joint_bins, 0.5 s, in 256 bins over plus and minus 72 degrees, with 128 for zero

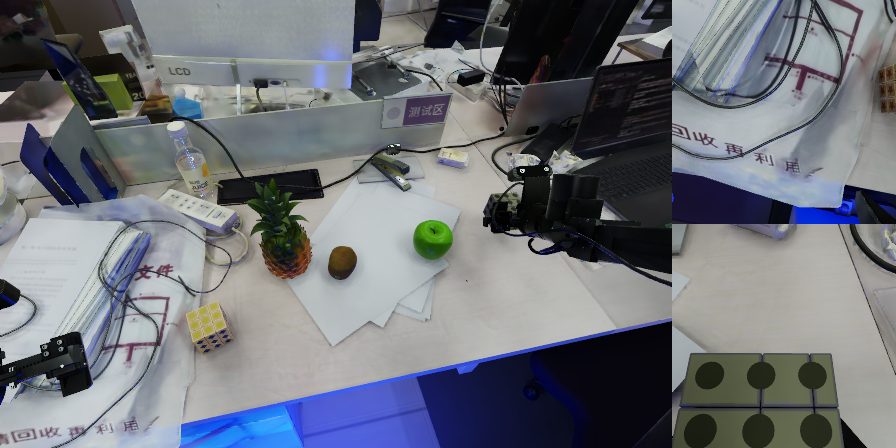R joints -18 105 61 9 -9 -5, 487 -420 73, 79 -9 -61, -11 -99 -1, 57. L joints 11 64 66 -64 0 0, 256 345 185, 41 8 -91, 18 -98 0, 87. Camera 75 25 603, 64 -12 -76, -19 -98 0

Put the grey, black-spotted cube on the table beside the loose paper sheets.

119 85 80 133 124 125 130 128 128 128 128 128 128 255
